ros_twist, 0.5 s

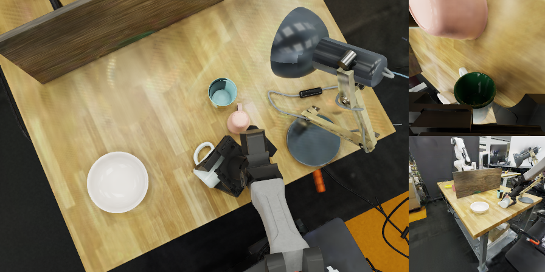R 434 -40 42, 39 36 -85, -82 -28 -50, 74. Camera 388 -4 1135, 13 -7 -99, -48 -88 0

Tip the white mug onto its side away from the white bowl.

twist: {linear: {x: -0.005, y: -0.016, z: 0.081}, angular: {x: 0.00, y: -0.03, z: -0.01}}
gripper: {position: 0.074}
